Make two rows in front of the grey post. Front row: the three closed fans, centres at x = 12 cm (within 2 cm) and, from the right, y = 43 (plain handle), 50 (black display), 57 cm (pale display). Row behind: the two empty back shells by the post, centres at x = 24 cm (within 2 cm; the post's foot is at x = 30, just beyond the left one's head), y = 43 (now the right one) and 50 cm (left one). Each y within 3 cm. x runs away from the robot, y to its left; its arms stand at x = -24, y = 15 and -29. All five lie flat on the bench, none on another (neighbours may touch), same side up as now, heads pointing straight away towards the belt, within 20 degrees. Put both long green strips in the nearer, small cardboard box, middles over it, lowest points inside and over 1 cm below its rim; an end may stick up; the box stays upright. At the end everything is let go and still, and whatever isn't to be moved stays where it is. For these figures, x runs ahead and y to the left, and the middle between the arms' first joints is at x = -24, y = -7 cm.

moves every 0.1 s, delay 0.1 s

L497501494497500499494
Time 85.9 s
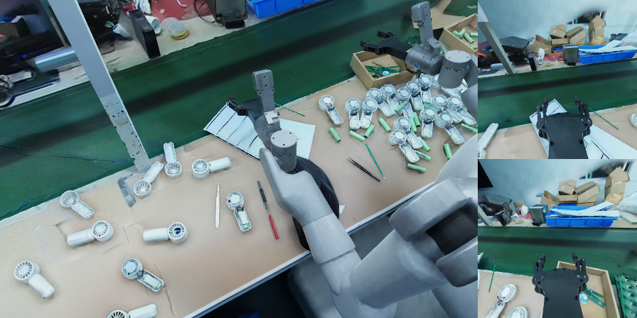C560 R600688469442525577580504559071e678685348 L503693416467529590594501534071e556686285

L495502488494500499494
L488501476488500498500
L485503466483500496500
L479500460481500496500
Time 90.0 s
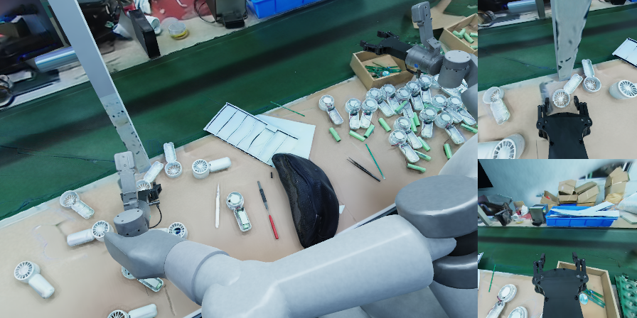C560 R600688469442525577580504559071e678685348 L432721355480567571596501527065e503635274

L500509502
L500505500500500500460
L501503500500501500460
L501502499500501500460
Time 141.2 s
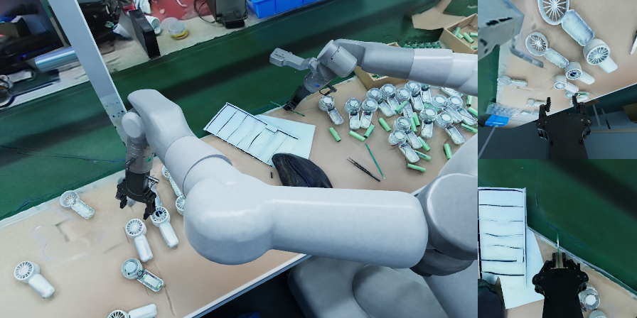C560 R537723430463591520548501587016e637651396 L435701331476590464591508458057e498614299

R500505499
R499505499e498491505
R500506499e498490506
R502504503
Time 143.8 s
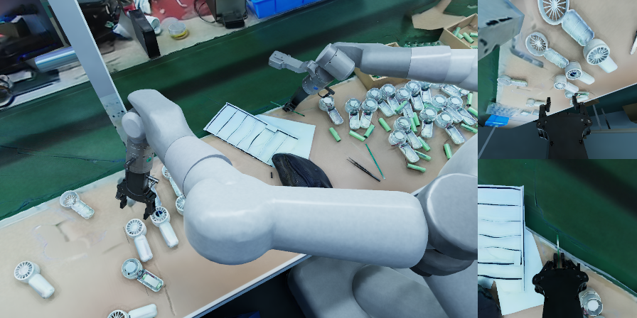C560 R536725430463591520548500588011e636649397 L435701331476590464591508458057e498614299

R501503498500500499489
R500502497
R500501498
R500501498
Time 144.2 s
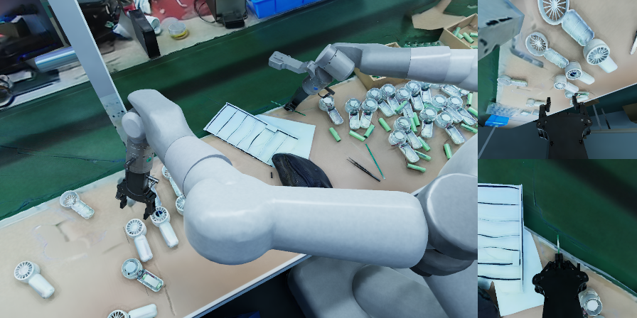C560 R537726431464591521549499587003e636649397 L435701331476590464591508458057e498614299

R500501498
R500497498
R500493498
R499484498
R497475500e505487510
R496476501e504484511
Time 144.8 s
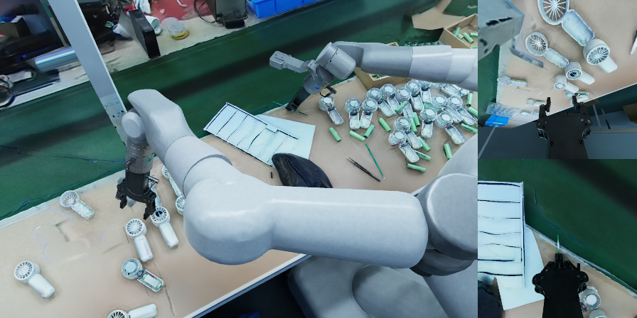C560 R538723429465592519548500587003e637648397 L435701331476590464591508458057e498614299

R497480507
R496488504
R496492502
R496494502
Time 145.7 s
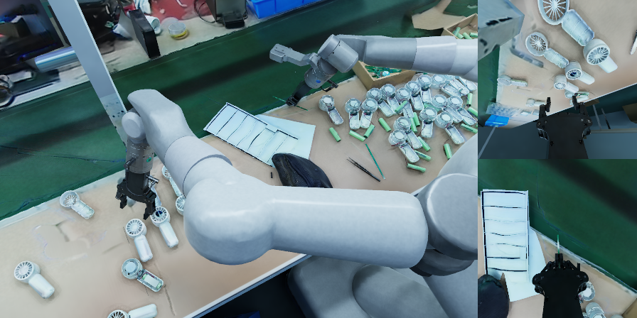C560 R537718430465591520548500588003e638645400 L435701331476590464591508458057e498614299

hold
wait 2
R502493502
R505486504500498500497
R520486518499493499497
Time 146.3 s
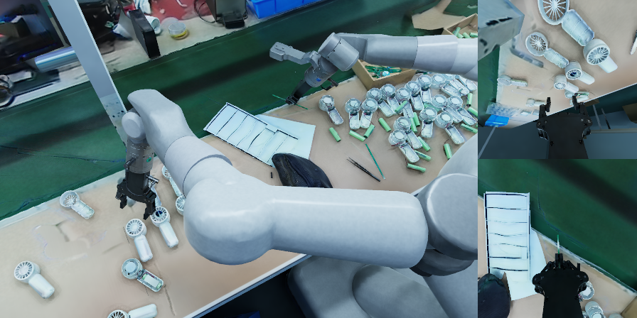C560 R537716430464591520548500588003e639643401 L435701331476590464591508458057e498614299

R533488529499488499497
R547491543501486497497e534461526
R551491545501484497497e531456522
R554490549502484497497
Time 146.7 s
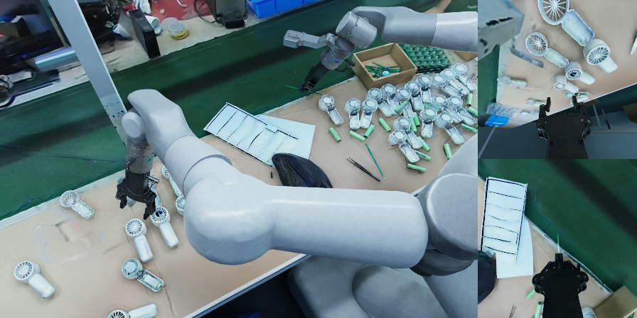C560 R547712438462592511533503594003e647635408 L435701331476590464591508458057e498614299

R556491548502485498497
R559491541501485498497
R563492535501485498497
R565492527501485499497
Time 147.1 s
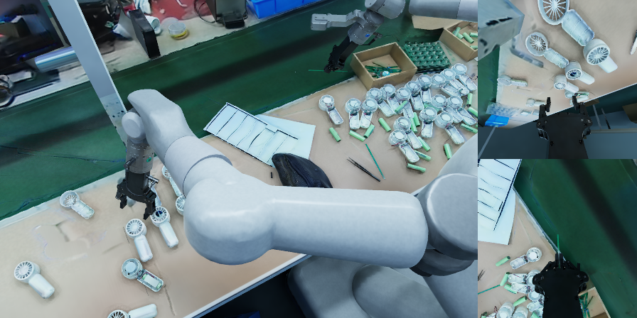C560 R571707455461592501505501600002e660620413 L435701331476590464591508458057e498614299

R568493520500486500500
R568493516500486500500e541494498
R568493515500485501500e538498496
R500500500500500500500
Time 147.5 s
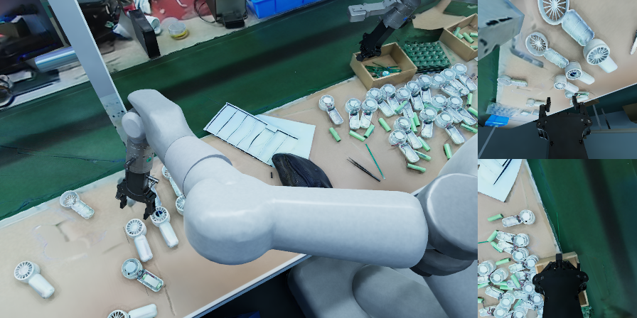C560 R597704463461592492481500598000e674616414 L435701331476590464591508458057e498614299

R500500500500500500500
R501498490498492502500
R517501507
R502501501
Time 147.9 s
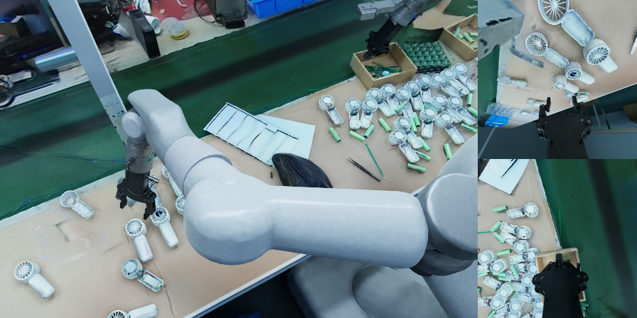C560 R599703463461591490478501597000e677616413 L435701331476590464591508458057e498614299

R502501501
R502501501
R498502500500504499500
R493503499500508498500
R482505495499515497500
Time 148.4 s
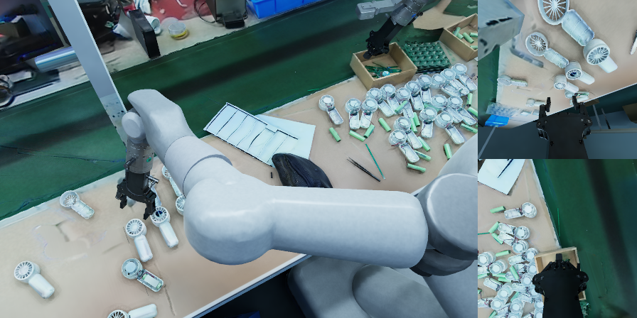C560 R599703464461592492482501598000e676616413 L435701331476590464591508458057e498614299

R475506494499520496500
R469508491499523496500
R467509491499526497500
R466510489499526498500
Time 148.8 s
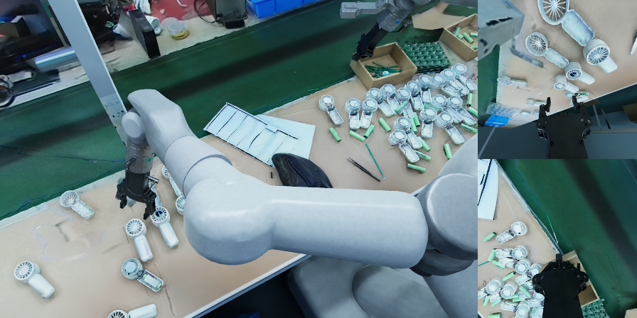C560 R589705464466594505515500599000e672619413 L435701331476590464591508458057e498614299

R467511488499526499500
R468512488499525500500
R470514488499524500500
R472518490499524500500
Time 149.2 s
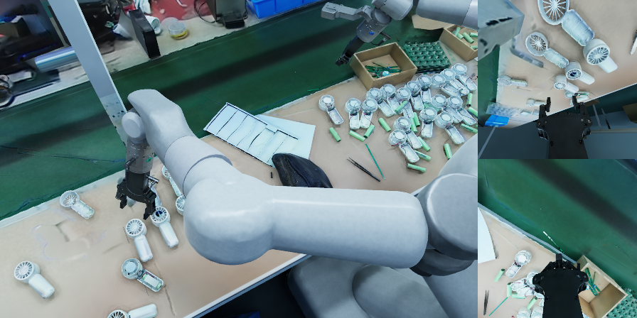C560 R577708461472594518551498586000e663631411 L435701331476590464591508458057e498614299

R472521491498524501500
R473525491498523501500e465515488
R477527494498523500500e463507488
R484525498499519498500
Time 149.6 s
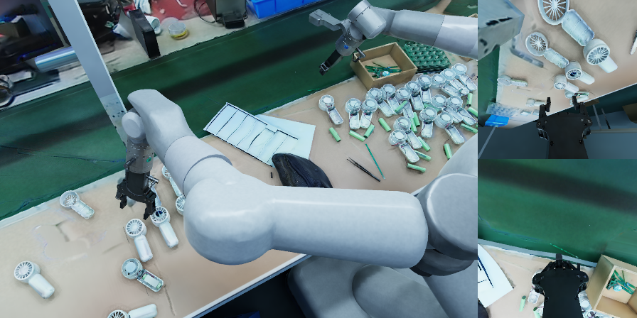C560 R566716459479594526577500564000e650642406 L435701331476590464591508458057e498614299

R485523497499515499500
R491519497499511499500
R494514497499507499500
R498508498499504500500
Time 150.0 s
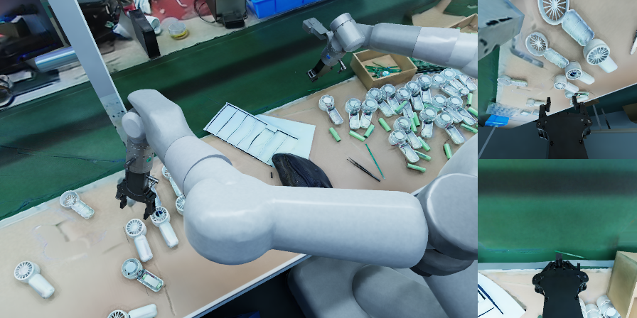C560 R561724458485595529588499547000e639644401 L435701331476590464591508458057e498614299

R500503499
R502502500
R501502499
R501502499
R501502499
R501501500
R501501500
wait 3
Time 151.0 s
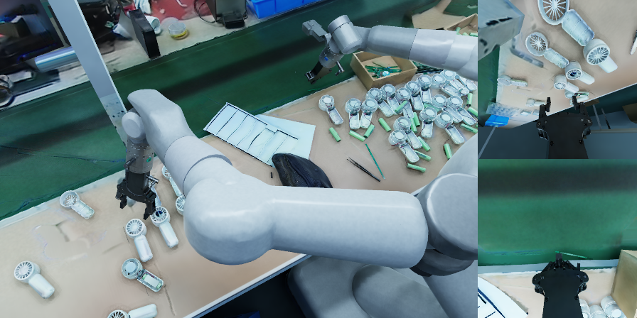C560 R560725458486595529589500545000e637644400 L435701331476590464591508458057e498614299

hold
R500506499
R500511498499500500500
R501517496
R501519496499499499500
R501518497
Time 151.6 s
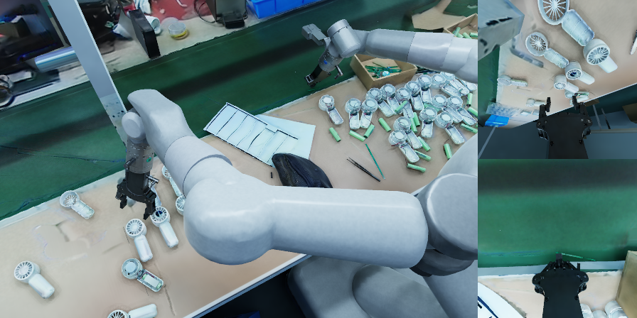C560 R560730457485595527589501545000e635645399 L435701332476590464591508458057e498614299

R501514499
R500509499
R500506500
R500504500
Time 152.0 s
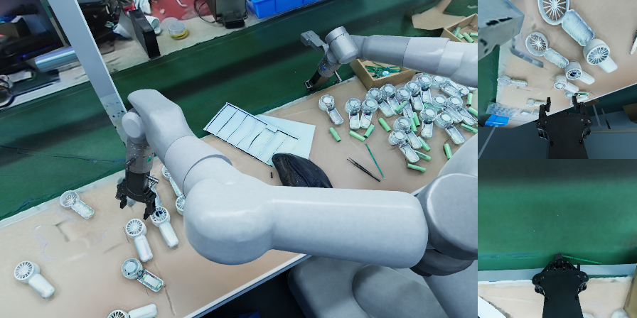C560 R561735456486595526589501546000e633645397 L435701332476590464591508458057e498614299

R500504500
R500504500
R500504500
R501505499
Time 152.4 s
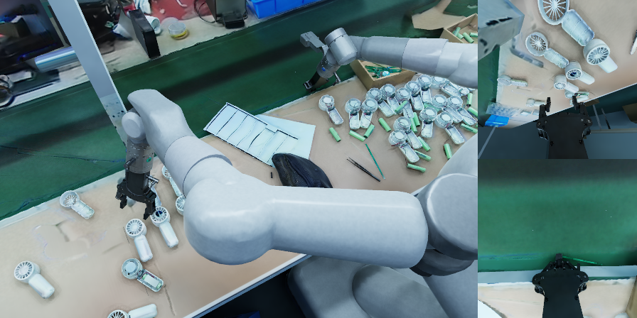C560 R560735457486595527589501546000e632645396 L435701332476590464591508458057e498614299

R502505499
R502505498
R502505498
R503505498
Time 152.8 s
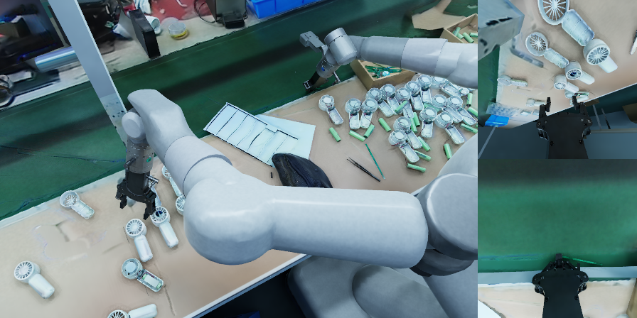C560 R560735457485595527589501546000e631645396 L435701332476590464591508458057e498614299

R503505498
R503505498
R503505498
R503505498
R503505498
R503505498
R503505498
R503505498
R503505498
R503505498
R502504499
R502503500
R501502502501500499500
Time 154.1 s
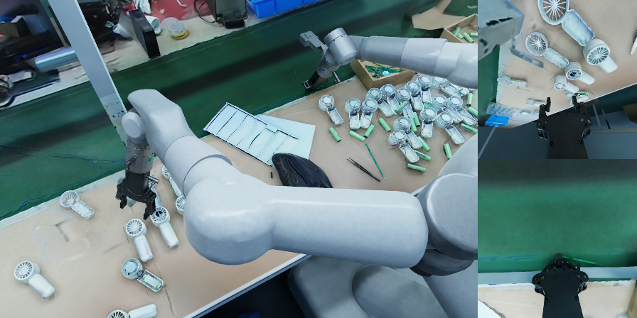C560 R560735457485595527589501546000e630645396 L435701332476590464591508458057e498614299

R500502505503500500500
R500502510504500501500
R501503514505500502500
R500500500500500500500
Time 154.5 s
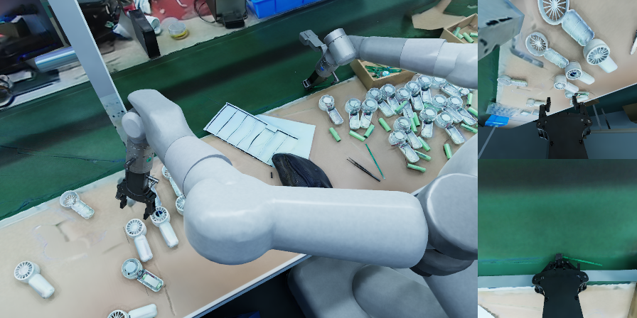C560 R559735460483594531589501546000e630645395 L435701332476590464591508458057e498614299

R500500500500500500500
R498500500
hold
hold
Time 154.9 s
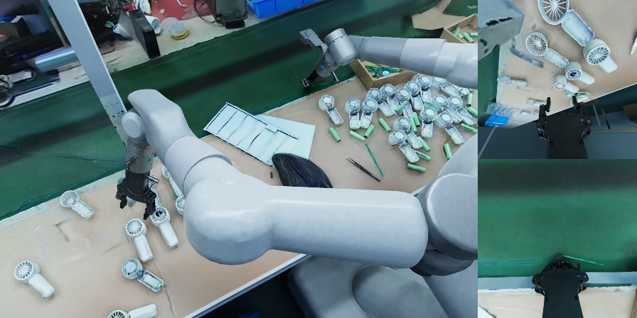C560 R558735460483593531589502545000e630645396 L435701332476590464591508458057e498614299

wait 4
R500495500
R500490500
R499487501500493502514
R500487503500485503512
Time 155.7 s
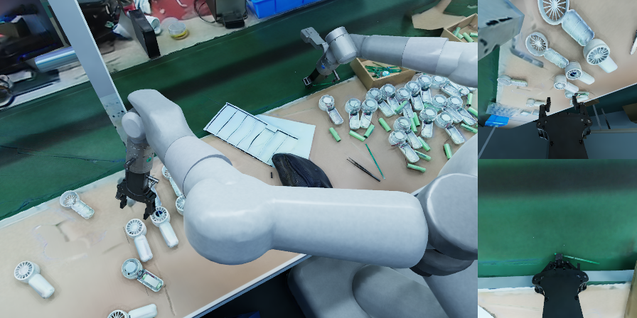C560 R559733460482593531588501547001e633644397 L435701332476590464591508458057e498614299

R505490508502477503540
R505492510504471504540
R508493511505470505531
R509493512506471505513
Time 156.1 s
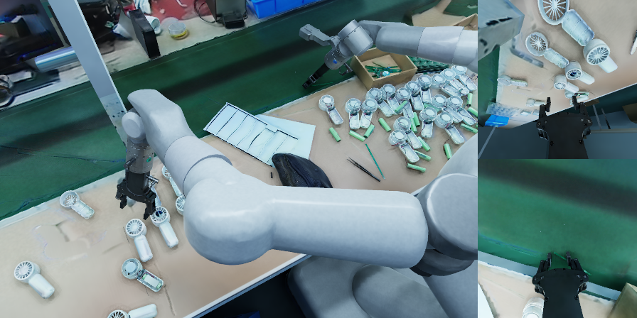C560 R560731463466591524566505575044e643642404 L435701332476590464591508458057e498614299

R508494511507476504500
R506495509506481504500
R503496505504487503500
R503497505503492502500
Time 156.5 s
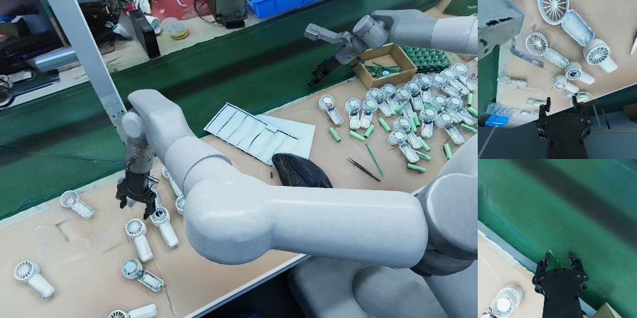C560 R562729466453586518539502592051e649638407 L435701332476590464591508458057e498614299

R501497503502496501500
R500497502
R498497501
R498497500
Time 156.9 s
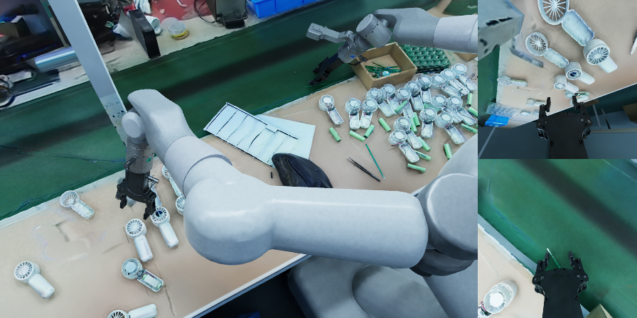C560 R563729467451586518534500594051e650637408 L435701332476590464591508458057e498614299

R498497500
R498497500
R499498500
hold
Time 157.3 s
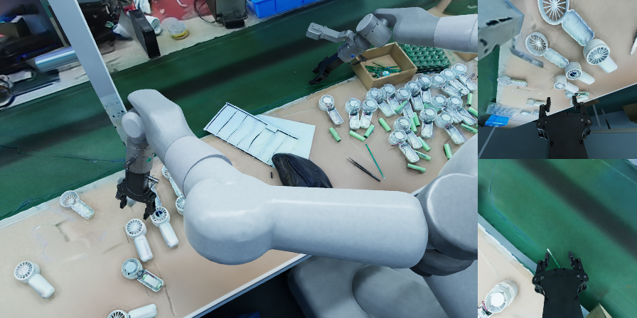C560 R562729467451585518534500594051e650637408 L435701332476590464591508458057e498614299

hold
hold
R499504500
R499507500
R500511499
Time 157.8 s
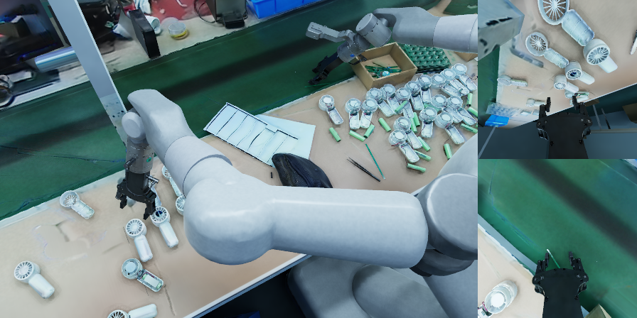C560 R562729468451585518534500594051e650637408 L435701332476590464591508458057e498614299

R501512498
R501510498
R500508498
R500507499
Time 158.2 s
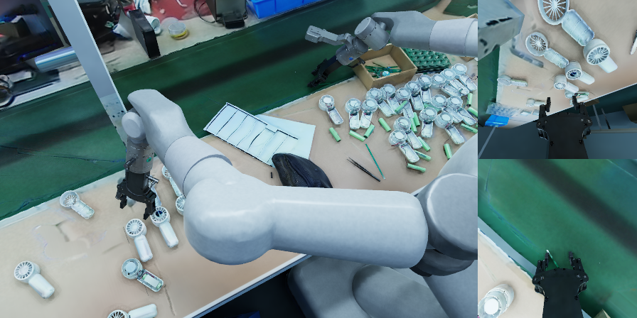C560 R562732467451585518534500594051e648639407 L435701332476590464591508458057e498614299

R500506499
R501505499
R501505498
R501505498
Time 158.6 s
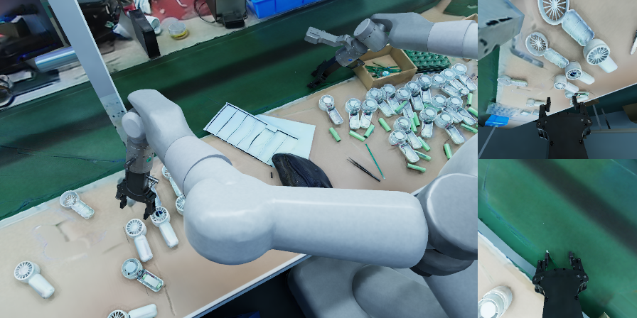C560 R562733468451585518534500594051e647639406 L435701332476590464591508458057e498614299

R501505499
R500504499
R500503499
R501503498
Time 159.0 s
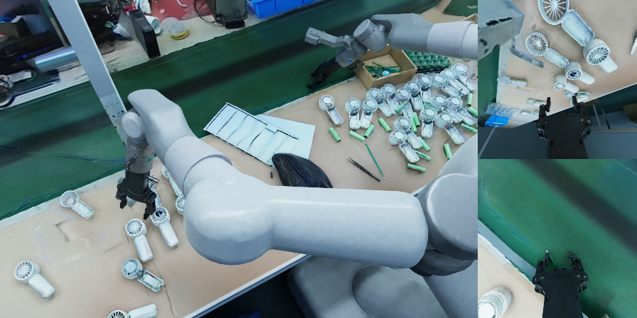C560 R562733468451585518534500594051e646640406 L435701332476590464591508458057e498614299

R501503498
R501503498
R501503498
R501503498
R501502499
R501502499
R501502499
R501502499
R501502499
R501502499
R501502499500500500487
R501502499500500500487
R502502499500500499480
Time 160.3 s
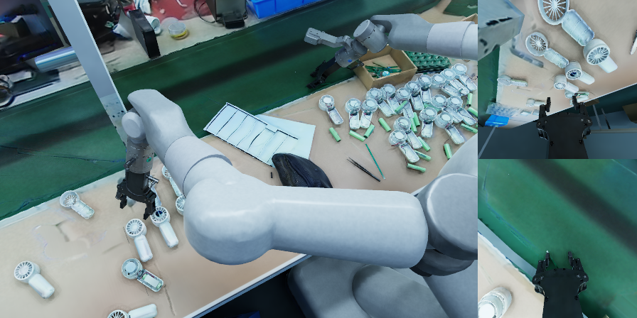C560 R561733467450585518534500594045e646640406 L435701332476590464591508458057e498614299

R502502499500500499486
R502503499500500499482
R502503500499500499488
R502503500499500500486
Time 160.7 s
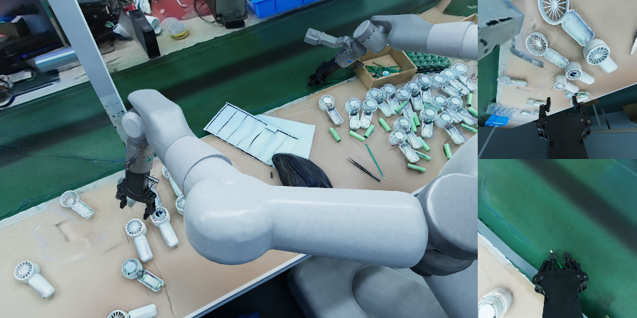C560 R561734467451585518534499594023e646640406 L435701332476590464591508458057e498614299

R501503499500500500491
R501503499500500500491
R500503498499500500495
R500503498499500500490
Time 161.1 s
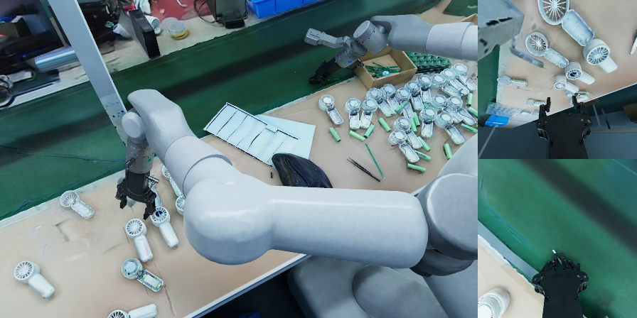C560 R562734468451585519534499594009e646640405 L435701332476590464591508458057e498614299

R500502498499500500493
R500502497499500500495
R500502497499500500495
R500502498500500500495
R500502498
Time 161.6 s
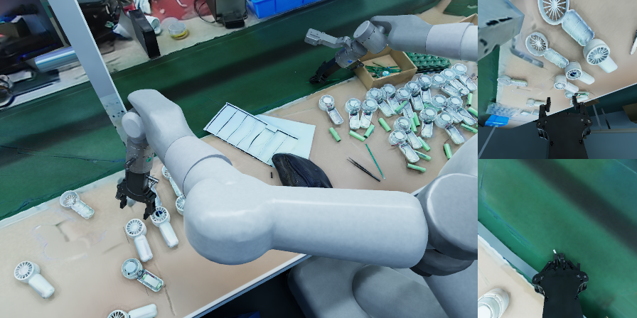C560 R562734468451585519534499594006e646640405 L435701332476590464591508458057e498614299

R500502497
R500502497
R500502497
R500502498
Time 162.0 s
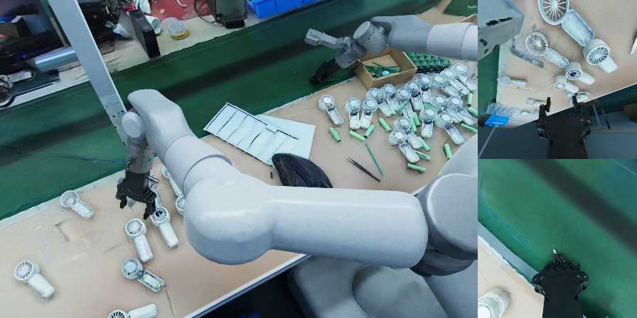C560 R562734468451585519534498594006e646640405 L435701332476590464591508458057e498614299

R500502498
R500502498
R500502498
R500502498
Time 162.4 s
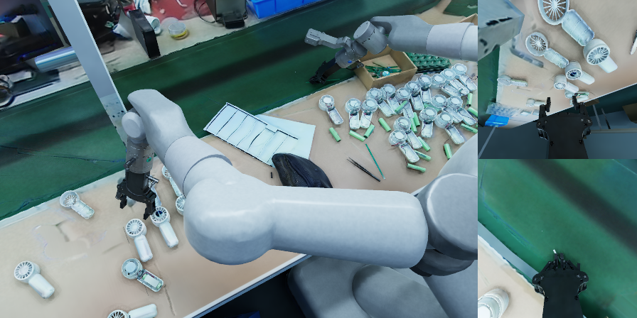C560 R562734468451585519534499594006e646640406 L435701332476590464591508458057e498614299

R500502498
R500499497
R500496497
R500487498
R499479500
R496469504
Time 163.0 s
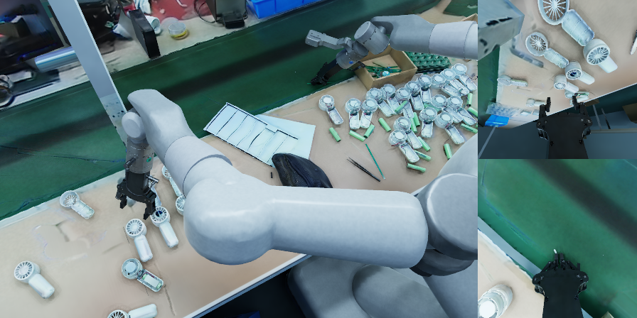C560 R563733466452586518534499594005e649639407 L435701332476590464591508458058e498614299

R495464504
R495469504
R496476505
R496485504
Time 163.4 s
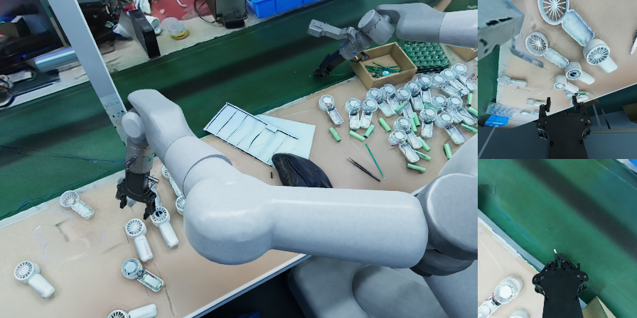C560 R563724466452586518534499594005e653635409 L435701332476590464591508458058e498614299

R496490504
R496493503
R496493503
R496493503
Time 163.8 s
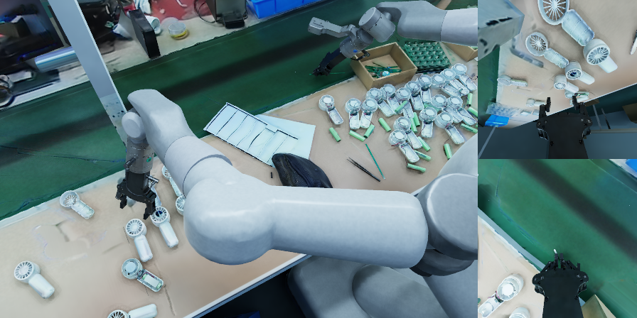C560 R563723466452586518534499594005e654634410 L435701332476590464591508458058e498614299

R497494503
R498497502
R499498501
hold
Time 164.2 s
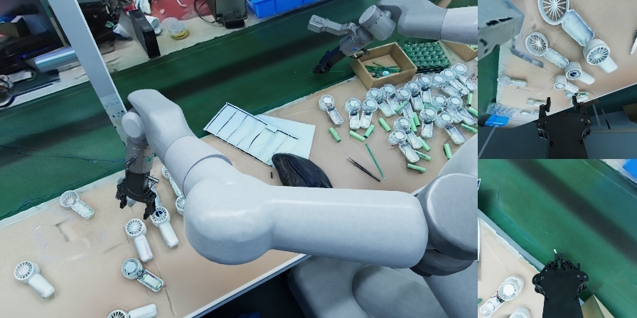C560 R562721467451585518534499594005e654633410 L435701332476590464591508458058e498614299

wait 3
R500492500
R500485500
R501469501
R502457500
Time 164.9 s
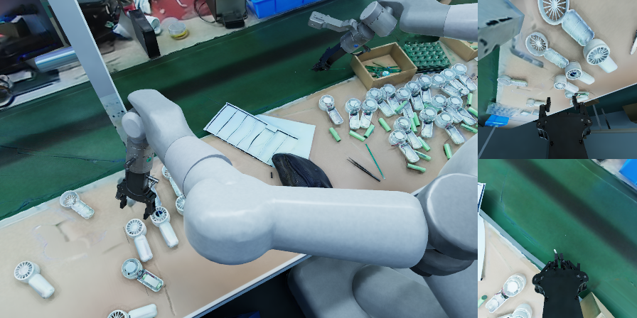C560 R562717467451585518534500594005e656631411 L435701332476590464591508458058e498614299

R518449501500498500496
R534450500500496500496
R552461502501496500496
R559471500501495499496e557485496
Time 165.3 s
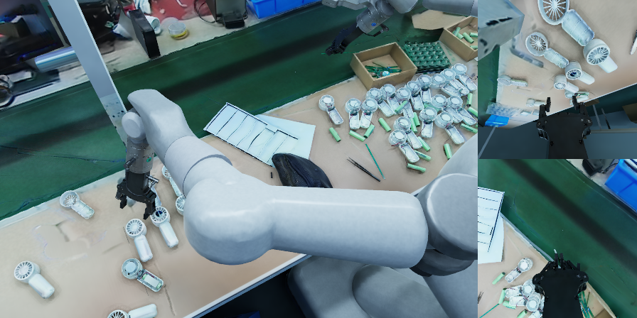C560 R571698466450585516531500595005e669621413 L435701332476590464591508458058e498614299

R564477500500494499496e556488491
R561476499500494500496
R560489501501495500496
R559503500500496500496
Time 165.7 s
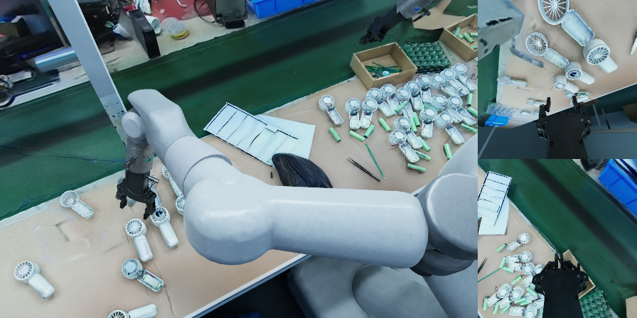C560 R596689466449585512522500598005e690616410 L435701332476590464591508458058e498614299

R538532499
R516552500
R505559496
R504553497e491525501
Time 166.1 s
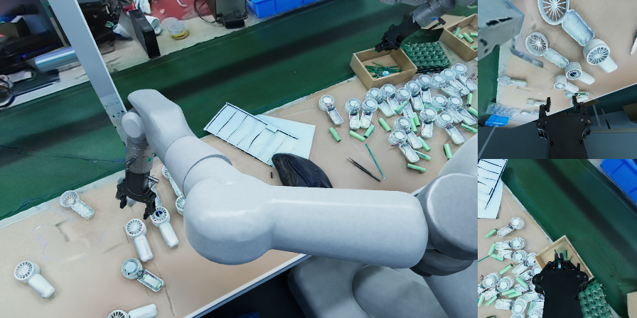C560 R607700467448585511519499598005e698618407 L435701332476590464591508458058e498614299

R503542498e492523501
R503535497
R502524499
R502517499
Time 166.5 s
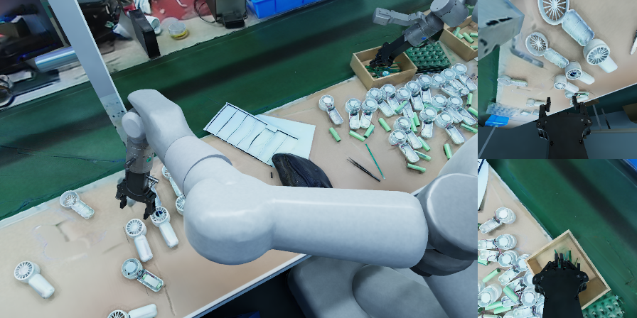C560 R608715467448585510519500598005e695625407 L435701332476590464591508458058e498614299

R502510499500499499514
R502507499500499499514
R502504499500500499511
R502504499
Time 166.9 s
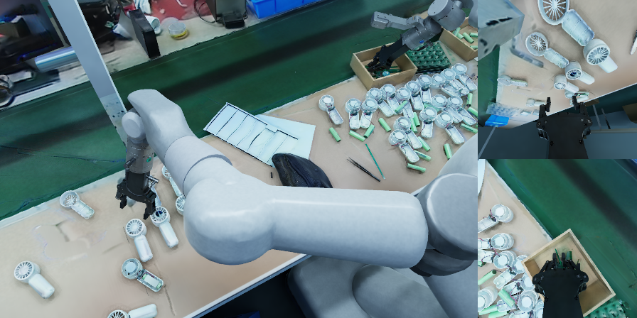C560 R608717467448585510519500598016e693626408 L435701332476590464591508458058e498614299

R502504498
R502504498
R502503499
R501502499
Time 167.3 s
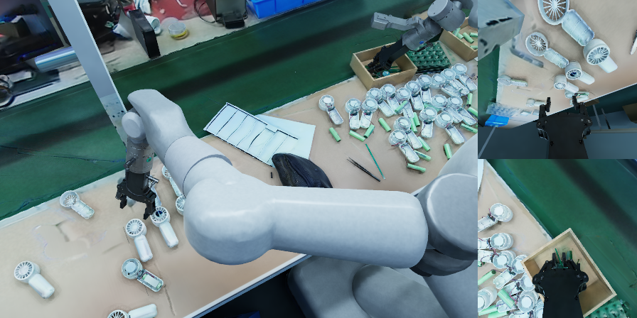C560 R608718466449585510519500598017e693627408 L435701332476590464591508458058e498614299

hold
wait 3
R500490500
R500481500
R499461499502498500500
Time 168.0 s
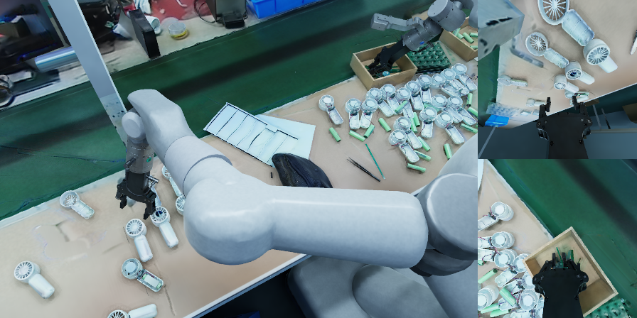C560 R609717466450586509519500598017e694626407 L435701332476590464591508458058e498614299

R498448495503496499500
R494460480508486496500
R492479465512477492500
R493497454511473490528
